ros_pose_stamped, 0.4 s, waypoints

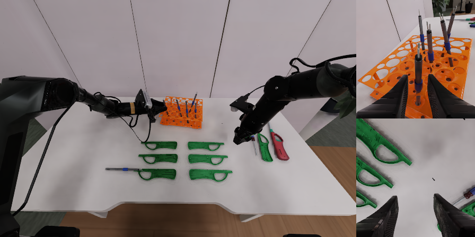R 321 -227 91, 9 9 -99, 68 -74 -1, 46. L 501 79 83, 40 -89 -23, -92 -37 -15, 23. Camera 22 2 479, 71 1 -70, 2 -100 1
right_pose: {position: {x: 0.3212, y: -0.2270, z: 0.0914}, orientation: {x: -0.930, y: -0.362, z: -0.058, w: 0.027}}
right_gripper: {position: 0.0459}
left_pose: {position: {x: 0.5013, y: 0.0788, z: 0.0829}, orientation: {x: 0.625, y: -0.476, z: 0.544, w: 0.295}}
left_gripper: {position: 0.0228}

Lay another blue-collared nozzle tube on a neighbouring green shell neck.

right_pose: {position: {x: 0.3208, y: -0.2272, z: 0.0916}, orientation: {x: -0.930, y: -0.361, z: -0.056, w: 0.027}}
right_gripper: {position: 0.0463}
left_pose: {position: {x: 0.5029, y: 0.0764, z: 0.0781}, orientation: {x: 0.632, y: -0.470, z: 0.542, w: 0.294}}
left_gripper: {position: 0.0242}
